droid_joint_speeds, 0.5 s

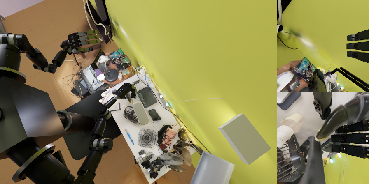R joints 125 -100 -139 -16 84 -38 -95, 458 -41 49, 4 -63 -78, -96 19 -21, 30, tips -112 -64 132, -111 -113 130, -76 -119 127, -53 -137 121. L joints -72 -79 -159 72 -138 -111 -36, 416 444 295, 78 2 -63, 63 -1 78, 114, tips -112 42 144, -161 174 130, -136 196 129, -109 216 121. Camera 393 -329 1278, 13 22 -97, 85 -52 0

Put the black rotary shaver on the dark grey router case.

[-0.08, 0.04, 0.12, -0.23, 0.06, 0.03, -0.24, 0.75, 0.000, 0.000, 0.000, 0.000, 0.000, 0.000, 0.000, 0.000, 0.000, 0.000, 0.000, 0.000, 0.00, 0.00, 0.00, 0.00, 0.00, 0.00, 0.00, 0.00, 0.000, 0.000, 0.000, 0.000, 0.000, 0.000, 0.000, 0.000, 0.000, 0.000, 0.000, 0.000]
